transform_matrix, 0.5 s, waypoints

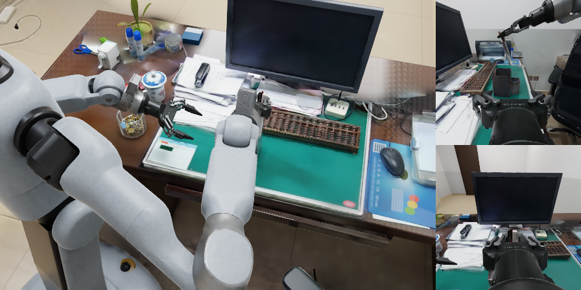R 562 -276 269, 86 31 -41, 35 -94 1, 25. L 445 -129 140, 41 -85 -34, -90 -43 1, 101. Camera -196 -741 1110, 49 41 -77, 63 -77 -1
right matrix: 0.384 0.347 0.856 0.562 0.151 -0.938 0.313 -0.276 0.911 0.009 -0.412 0.269; gripper: 0.025
left matrix: 0.153 -0.901 0.406 0.445 -0.301 -0.434 -0.849 -0.129 0.941 0.008 -0.338 0.140; gripper: 0.101

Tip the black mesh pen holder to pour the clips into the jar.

right matrix: 0.380 0.340 0.860 0.575 0.133 -0.941 0.312 -0.236 0.915 -0.004 -0.402 0.271; gripper: 0.014
left matrix: 0.154 -0.874 0.460 0.385 -0.267 -0.485 -0.833 -0.108 0.951 0.005 -0.308 0.172; gripper: 0.102
